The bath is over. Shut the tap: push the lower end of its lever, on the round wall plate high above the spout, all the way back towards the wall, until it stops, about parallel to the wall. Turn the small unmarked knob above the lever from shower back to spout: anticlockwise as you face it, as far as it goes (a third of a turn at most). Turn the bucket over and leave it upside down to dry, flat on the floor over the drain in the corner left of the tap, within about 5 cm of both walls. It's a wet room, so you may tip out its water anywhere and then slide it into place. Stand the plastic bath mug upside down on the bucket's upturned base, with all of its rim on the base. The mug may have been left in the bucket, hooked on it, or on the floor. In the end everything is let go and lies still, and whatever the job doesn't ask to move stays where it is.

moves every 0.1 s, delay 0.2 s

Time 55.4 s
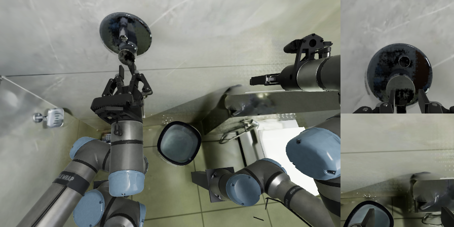C569 R593608325498588548600498507088 L476588320492500600598483508035

L503518496499500505500
L503517497499500505500
L502516497499500504500
L502516497499500504500
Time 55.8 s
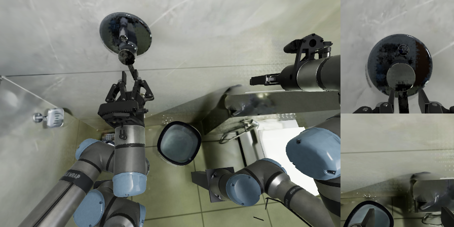C569 R593608325498588548600498507088 L476593319492500600599488508035

L502516497499500504500
L502515497500500504500
L502514497500500504500
L502513498500500504500
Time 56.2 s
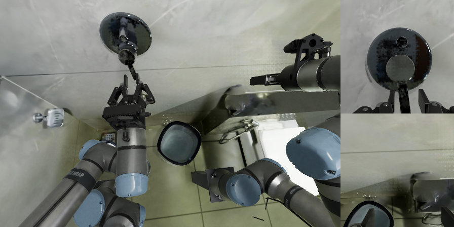C569 R593608325498588548600498507088 L477596318492501600599491508035

L501512498500500504500
L501511498499500503500
L501510498
L501508498499500502500
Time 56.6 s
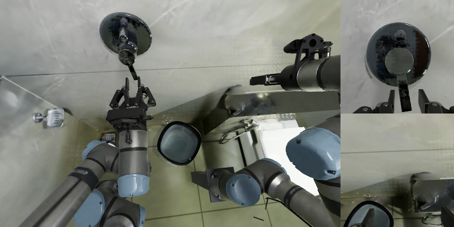C569 R593608325498588548600498507088 L477599318492500600600495508035

L501508499
L501507499500500502500
L501506499
L501506499
